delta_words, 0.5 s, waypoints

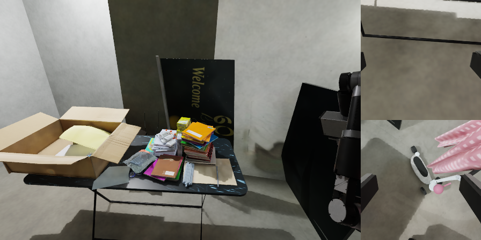R 616 362 503, 48 87 3, 47 -23 -85, 61. L -406 1051 518, 1 66 75, 100 -2 0, 82. Base. Head 0 24. Camera 762, 0 42 91, 100 0 0

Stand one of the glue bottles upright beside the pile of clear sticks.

R tipaway 0 close 1 L right 0 tipaway 0 B522510520
